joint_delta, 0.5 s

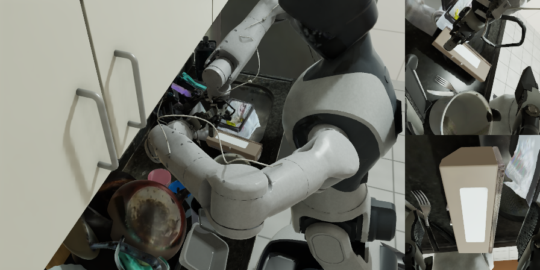R joints -141 70 139 -103 86 56 24, 370 -88 96, 0 0 -100, -13 -99 0, 100. L joints 137 30 -136 -109 -42 -34 -29, 379 76 268, 4 -91 -42, -76 -30 58, 91. Camera 39 899 1034, 27 -68 -68, -93 -36 -1

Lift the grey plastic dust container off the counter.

R495543443511545438459494 L500500500500500500500501
